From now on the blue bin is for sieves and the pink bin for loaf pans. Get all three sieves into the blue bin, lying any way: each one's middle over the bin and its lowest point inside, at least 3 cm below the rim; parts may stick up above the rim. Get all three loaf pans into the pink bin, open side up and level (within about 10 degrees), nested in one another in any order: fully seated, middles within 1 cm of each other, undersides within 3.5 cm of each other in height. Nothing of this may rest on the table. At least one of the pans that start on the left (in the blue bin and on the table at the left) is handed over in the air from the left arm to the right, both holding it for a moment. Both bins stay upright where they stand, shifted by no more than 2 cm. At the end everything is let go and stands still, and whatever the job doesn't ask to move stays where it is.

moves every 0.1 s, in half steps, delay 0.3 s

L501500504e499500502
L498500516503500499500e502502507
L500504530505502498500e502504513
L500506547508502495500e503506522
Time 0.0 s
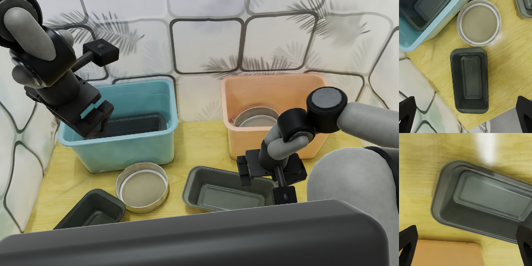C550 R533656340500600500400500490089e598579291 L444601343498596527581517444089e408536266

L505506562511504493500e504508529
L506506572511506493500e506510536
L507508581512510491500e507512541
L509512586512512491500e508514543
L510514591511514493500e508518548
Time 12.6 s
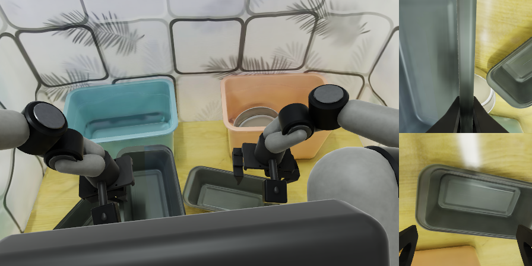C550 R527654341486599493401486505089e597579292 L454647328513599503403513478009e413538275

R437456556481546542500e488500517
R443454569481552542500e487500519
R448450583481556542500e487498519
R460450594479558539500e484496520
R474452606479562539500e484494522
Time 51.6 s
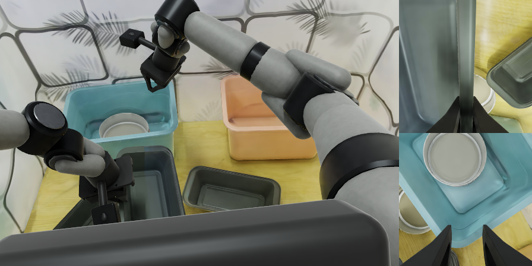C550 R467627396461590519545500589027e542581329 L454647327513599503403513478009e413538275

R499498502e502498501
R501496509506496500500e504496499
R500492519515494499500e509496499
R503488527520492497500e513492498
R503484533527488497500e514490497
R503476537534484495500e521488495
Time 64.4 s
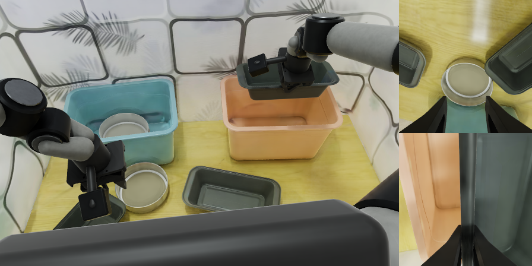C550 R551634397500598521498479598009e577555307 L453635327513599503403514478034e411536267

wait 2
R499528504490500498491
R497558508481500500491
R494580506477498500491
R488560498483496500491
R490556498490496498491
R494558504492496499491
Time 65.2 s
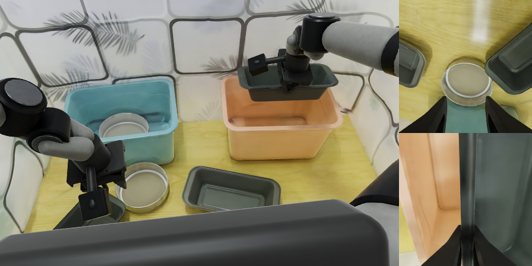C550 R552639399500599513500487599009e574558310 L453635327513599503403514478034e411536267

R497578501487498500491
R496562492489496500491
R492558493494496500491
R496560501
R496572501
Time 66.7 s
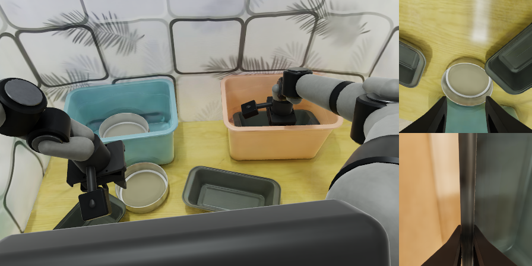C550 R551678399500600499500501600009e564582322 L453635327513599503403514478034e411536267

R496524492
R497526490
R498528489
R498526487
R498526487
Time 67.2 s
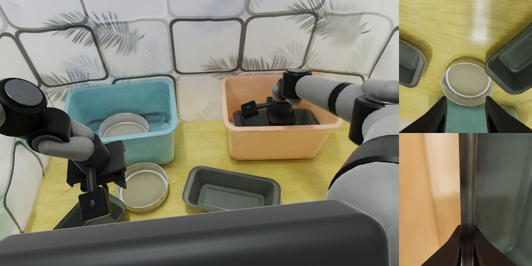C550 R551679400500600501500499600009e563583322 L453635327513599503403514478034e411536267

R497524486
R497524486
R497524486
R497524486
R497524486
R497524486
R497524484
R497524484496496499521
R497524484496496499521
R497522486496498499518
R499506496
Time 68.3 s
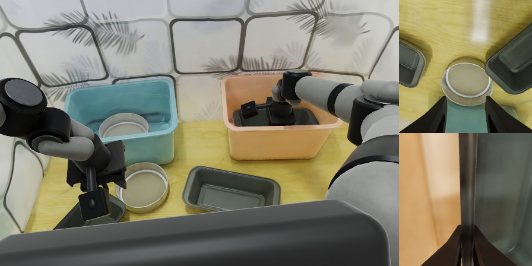C550 R551679400500600502500498600010e563583322 L453635327513599503403514478034e411536267

R501496504
R501496503
hold
R502480501
R502460501
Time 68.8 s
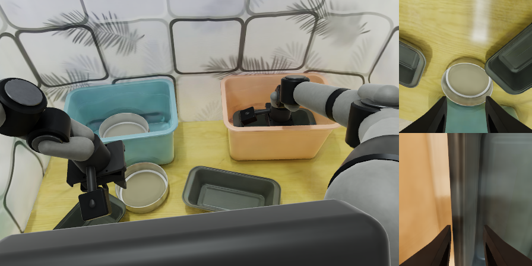C550 R551683398500600499499501600028e563585322 L453635327513599503403514478034e411536267

R503424503
R512402502
R512392502
R510394502
R505400493500500500500
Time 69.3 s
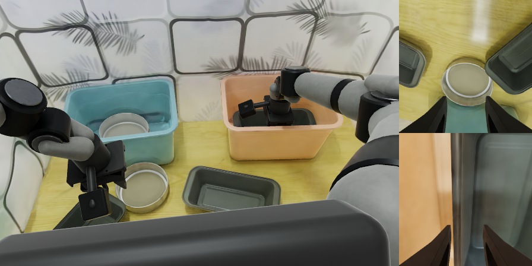C550 R549673398500600500497500600028e565579321 L453635327513599503403514478034e411536267

R501404485502498501500
R493410472508494501506
R486414463513490500506
R481418457516486502509
R481418459519486500506
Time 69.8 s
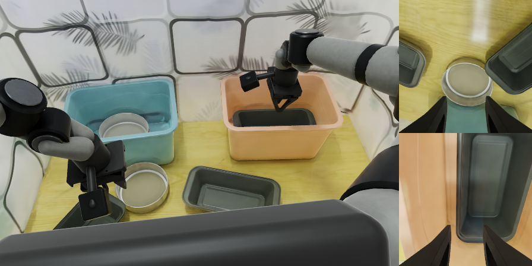C550 R548648397499600503494497600029e571564315 L453635327513599503403514478034e411536267

R494448476511494500500
R505480493
R509500499
R505502498
R505502498
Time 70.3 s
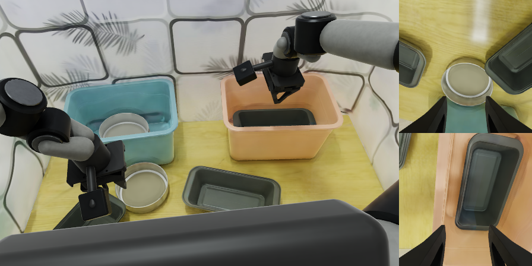C550 R542632389498599514482486597038e577551304 L453635327513599503403514478034e411536267

R505502498
R505500498
R504500499
hold
hold
hold
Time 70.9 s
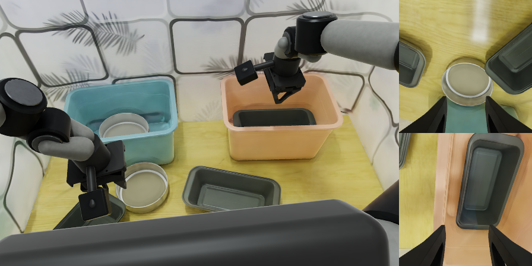C550 R543632389498599514483486598038e577551304 L453635327513599503403514478034e411536267

hold
L503502503e499500502
L509504512501494496500e500502506
L518506526503484492500e502504513
L528508540504474489500e503506522
L535510551505470487500e506508532
L533514561505464487500e507512539
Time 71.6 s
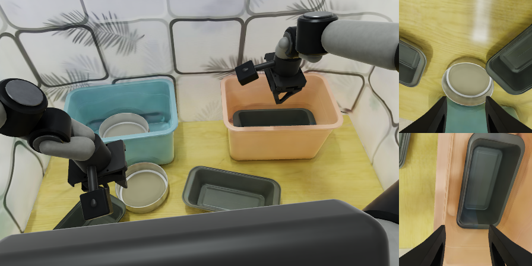C550 R543632389498599514484486598038e577551304 L454635328515599504404515475034e411537268

L531518567503458486500e508514543
L529524568501452485500e510518548
L522530568500448489500e509522550
L515536563496446492500e511524551
L508542554494444494500e513526552
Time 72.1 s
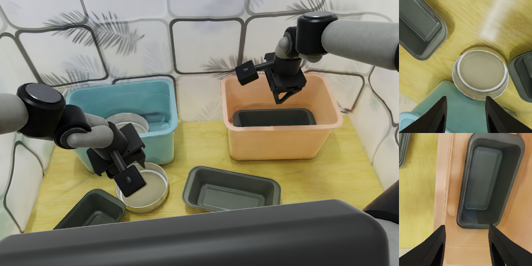C550 R543632389498599514484486598038e577551304 L462639342523597513419526447034e412539275

L498548546491444497500e514528550
L494552534489444500500e515532548
L491556520486446503500e515532546
L489558502483450505500e516532544
L486556493482454508500e517532540
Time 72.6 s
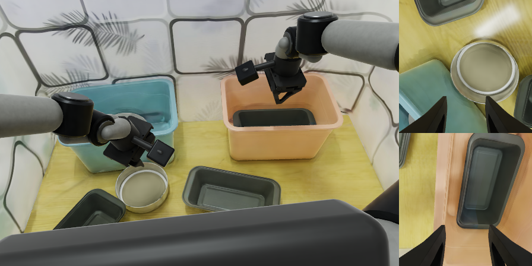C550 R543632389498599514484486598038e577551304 L463648355519596519456525414034e415545287

L487552483481458510500e517530536
L491546478481464510500e516530531
L492538474484470509500e514526526
L494530476487476508500e511520521
L496522482489482507500e509516516
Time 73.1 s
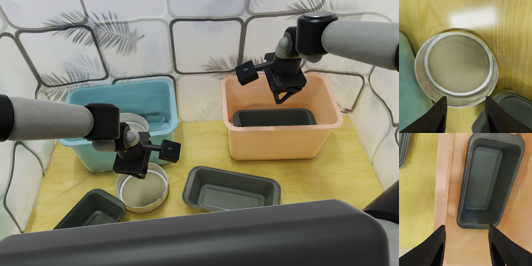C550 R543632389498599514484486598038e577551304 L459661353506599508495509401034e418553296

L496512492494490506500e507510511
Le504504506
hold
L499500504
hold
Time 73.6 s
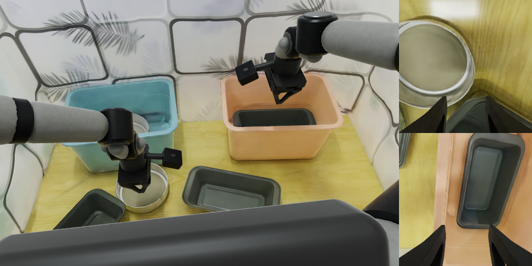C550 R543632389498599514484486598038e577551304 L458667348500600499510499401034e420557300

hold
hold
hold
hold
L496528494
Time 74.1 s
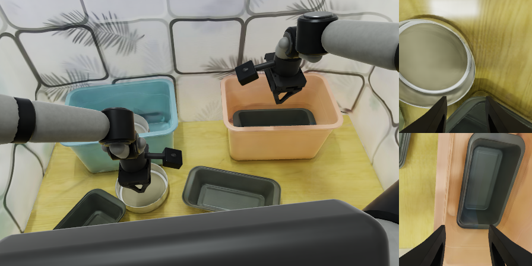C550 R543632389498599514484486598038e577551304 L458667348500600499511499401034e420557301

L490556488
L493552485
L490554481500502500506
L489562483502502501506
L489550483
L495546483
L503544499
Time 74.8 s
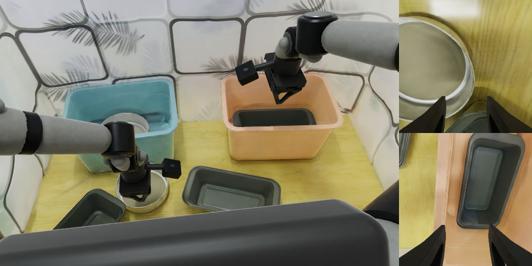C550 R543632389498599514484486598038e577551304 L456677347500600500512500401037e420564302

L500544500
L505542493
L503530499
L502526501
L504514499501502498461
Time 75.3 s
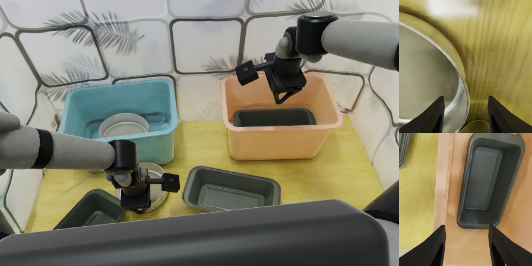C550 R543632389498599514484486598038e577551304 L454689344499600499512499401038e420572305

L504506499501502498461
L503500503501502498475
L501500503501502498495
hold
hold
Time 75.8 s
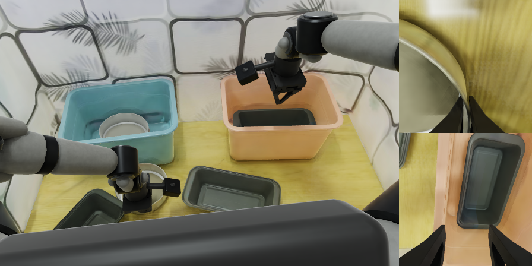C550 R543632389498599514484486598038e577551304 L455693344499600499512499401005e421575305

L503494497
L506488496
L514476497
L520466490
L525444490
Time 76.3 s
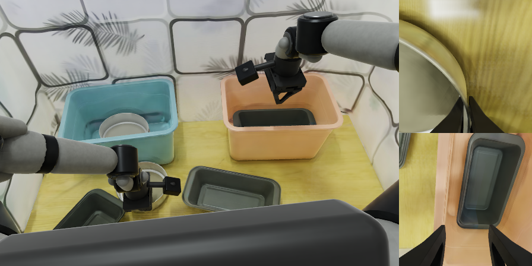C550 R543632389498599514484486598038e577551304 L455692345499600500512500401005e421575305

L526428492
L517402493
L504386489504498501497
L494378487501496503497
L491380488501494503497
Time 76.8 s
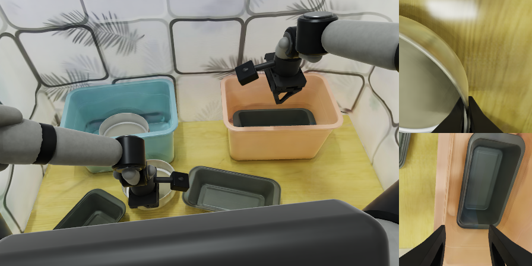C550 R543632389498599514484486598038e577551304 L462681342501600498511498401004e421567304

L497380486
L497380484
L495424492
L495468502
L495500496
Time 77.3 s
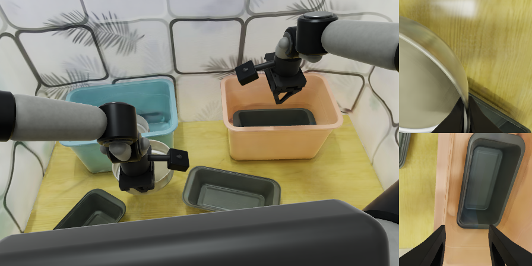C550 R543632389498599514484486598038e577551304 L462653338500600498513498401004e419548294

L496502494
L496500494
L496500494
L498500495
L499502496
hold
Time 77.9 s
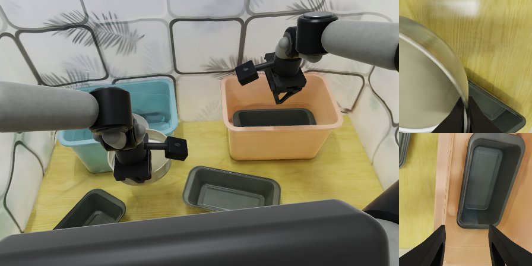C550 R543632389498599514484486598038e577551304 L462645338500600500513500401004e419543289

hold
L488516521500498500497
L479528541
L475532551
L494518530
L495514526504502501497
L494514530
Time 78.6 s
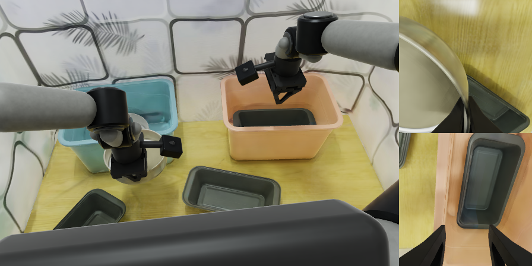C550 R543632389498599514484486598038e577551304 L459649342500600499515499401004e418545291

L490514533
L492512527
L496508522
L498508523
L498506523
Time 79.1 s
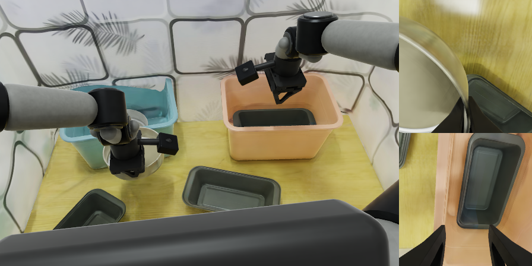C550 R543632389498599514484486598038e577551304 L456653347499600500515500401004e419548294

L496506522
L498506523
L500502519
L503498514
L504496512
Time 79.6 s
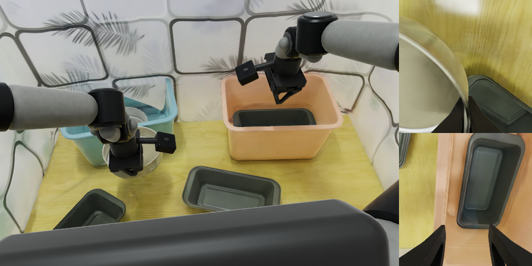C550 R543632389498599514484486598038e577551304 L454655349499600499515499401004e419549295

L506496513
L504496512
L505496510
L504498508
L502498505
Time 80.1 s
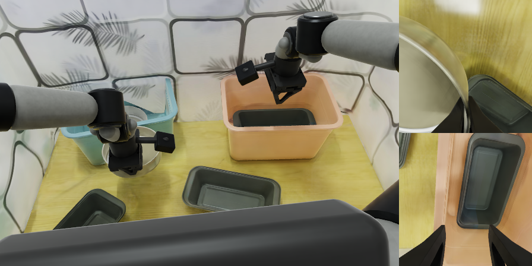C550 R543632389498599514484486598038e577551304 L454656350499600499515500401004e419550296

hold
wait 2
L500490513e500500500
L501460545503504497497e497496497
L494424576506506496497e493492495
L484398592509504499497e492490493
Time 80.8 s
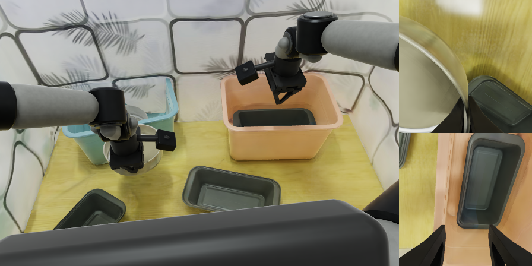C550 R543632389498599514484486598038e577551304 L455655351499600500515500401004e420550296

L466404577506498502497e490490492
L470438542e492494493
L483480511e495498496
L495500496
L498504495
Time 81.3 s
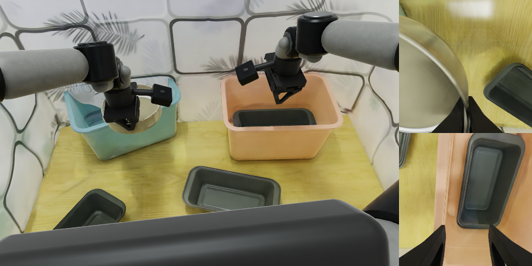C550 R543632389498599514484486598038e577551304 L453635370501600505510505401004e419549296

L498504495
L498504495
L498504495
L498504495
L498502495
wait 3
L494510511e498510506
L477538534502500501497e494540521
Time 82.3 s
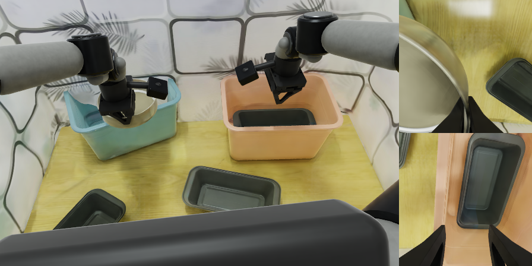C550 R543632389498599514484486598038e577551304 L452634371501600505511505401004e418549295

L457572559503498503497e491574537
L447600559499494504497e493596544
L452612538494494504497e497596537
L469586516493496502497e498570523
L492548499494498500496e500534511
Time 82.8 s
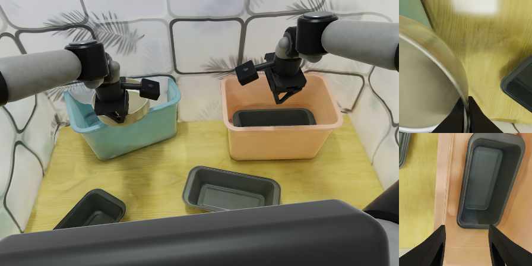C550 R543632389498599514484486598038e577551304 L446640378499600507512507401004e417555298

L496554494492500499497e502538513
L500544487492500499497
L503542475490500498497
L503542475490500498497
L503542474490500498497
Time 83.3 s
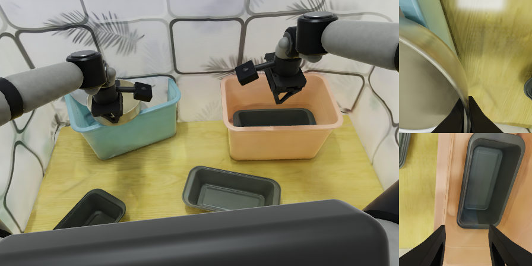C550 R543632389498599514484486598038e577551304 L438649387496600509515509402004e417566303

L503542475490500498497
L503542475490500498497
L503542474490500498497
L504566484488502498497
L502586490485502499497
L500500500500500500497
L500500500
L509506488
L513500492
L508500495
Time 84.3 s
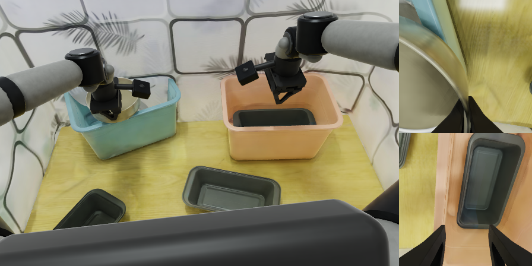C550 R543632389498599514484486598038e577551304 L437649389496599509516510402004e417567304

L501502496
L501502496
L501474492
L502444490
L503416480491502497497
L505408468481502493497
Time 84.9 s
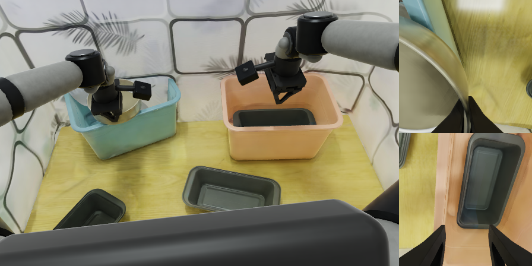C550 R543632389498599514484486598038e577551304 L438649387497600508515508402004e417566303

L506442479488502493497
L506474500
L507494505
L506498502
L506498502
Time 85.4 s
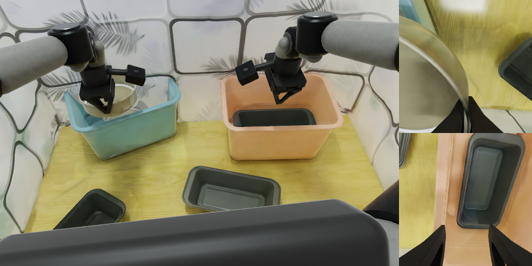C550 R543632389498599514484486598038e577551304 L438634381499600498515498401004e416558300

L508498503
L506498502
L503498503
L503498503
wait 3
L501496496501502503497e501494496
L500490483502506505497e499478485
L500484458503512510497e495456466
L492476435506514513497e492438446
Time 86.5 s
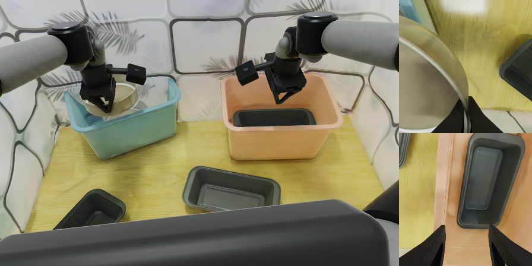C550 R543632389498599514484486598038e577551304 L439634382500600498515498401004e416557299

L485474414506514513497e492426427
L480482391505512510497e493422413
L474492372502506505497e494426400
L478498360500500500497e497436390
L485502359499494496497e498450389
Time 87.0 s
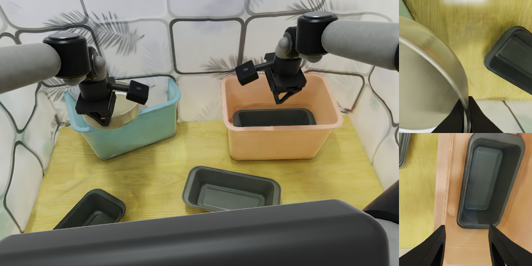C550 R543632389498599514484486598038e577551304 L440632365493600501503501400004e415546288

L496508369501492492497e500464396
L505510387502490490497e501476409
L507508415501490492497e501486428
L505502451502494494497e501494456
L499500480e501498479
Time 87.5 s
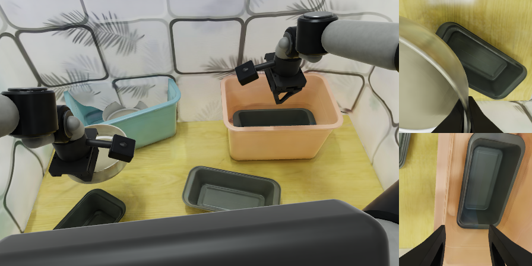C550 R543632389498599514484486598038e577551304 L438635333495600498503499400004e414533266

L496500494
hold
L497502497
L497502497
L497502497
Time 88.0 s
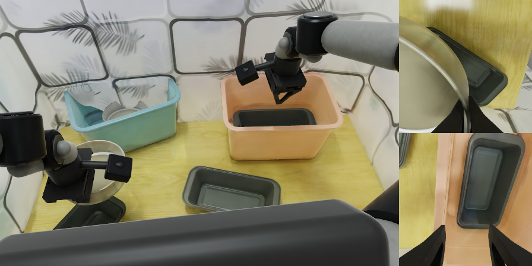C550 R543632389498599514484486598038e577551304 L439636321500600499507499400004e414531256

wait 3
R475502504499498502500
R450506509499496504500
R427508514498494506500
R416508514498492506500
R421508512499492504500
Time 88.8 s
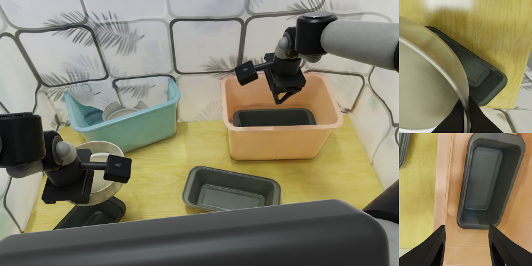C550 R542632389498599513484486598038e576552305 L439636321500600499508499400004e414531256

R421506512499492504500
R421506514498492506500
R422506514498492506500
R423508513499492504506
R423510513497492503506
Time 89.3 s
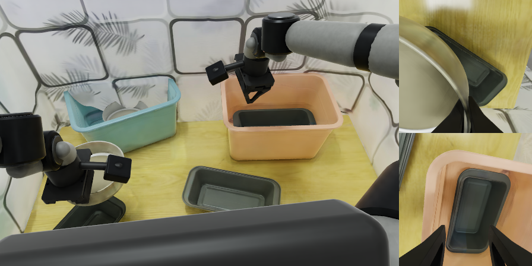C550 R524634393493599512479487597038e569556313 L439636321500600499508499400004e414531256

R423508513499492504500
R421508512499492504500
R421508512499492504500
R422506510498492506500
R420506509498490506500
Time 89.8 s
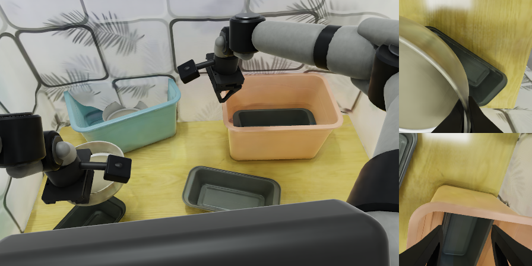C550 R507637397489599510474487596043e560560320 L439636321500600499508499400004e414531256

R419508511497490503500
R420506509499490504500
R414506507498488506505
R416506508498488506505
R425508507498490506500
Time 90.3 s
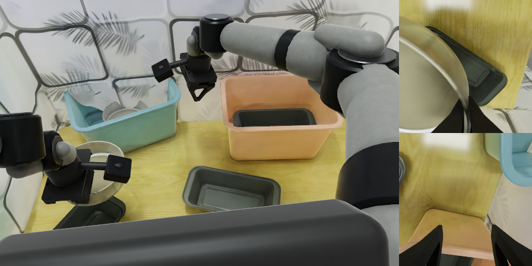C550 R490639401486599508470488595043e548566325 L439636321500600499508499400004e414531256

R445506499497492503500
R456504499497494503500
R459500502
R459502502499494502500
R458502498499492502500
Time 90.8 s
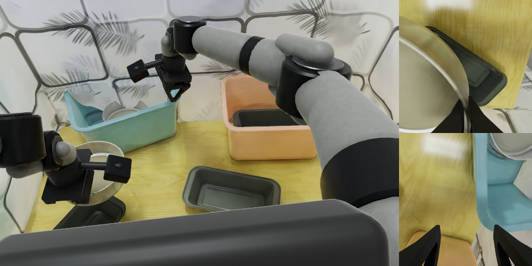C550 R475640403482598506464488593047e535570328 L439636321500600499508499400004e414531256

R467500499499494502500
R475500499
R479500499
R480500497499496502500
R480498497
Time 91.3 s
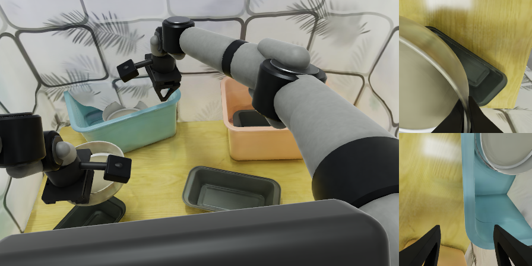C550 R469641404481598505463488592047e528572328 L439636321500600499508499400004e414531256

R482498498
R482500498
R484500498
R489498496
R491498497
